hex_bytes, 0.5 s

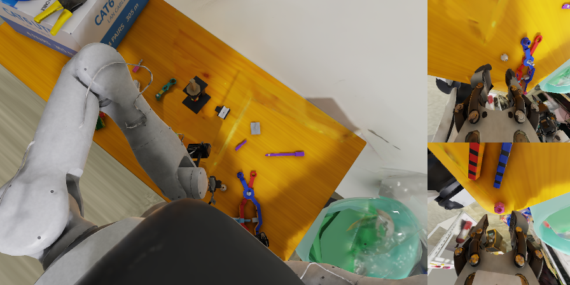R 177 993 -160, 0 100 0, 92 0 39, 47. L -8 952 104, 26 96 10, 96 -26 -2, 28. Camera 1039, 0 97 25, 100 0 0

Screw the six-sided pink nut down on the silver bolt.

7EF7FB8B280D81B7D0AD2800800800800800800C3A
